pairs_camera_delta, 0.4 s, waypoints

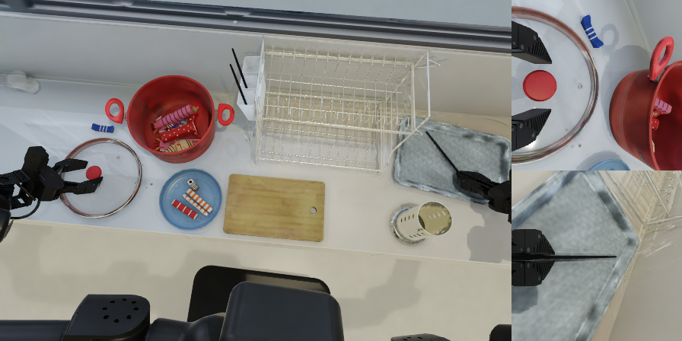R 646 19 1034, -29 -36 88, 90 -41 13, 7. L -496 7 1000, 41 -19 89, 74 65 -20, 67. Camera 1019, 0 -29 -96

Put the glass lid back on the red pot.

R: position x=+1 y=+2 z=-6 rotation rx=+0.0 ry=-0.1 rz=+0.0 grip=+17 | L: position x=-1 y=-1 z=+0 rotation rx=+0.1 ry=-0.2 rz=-0.1 grip=-42
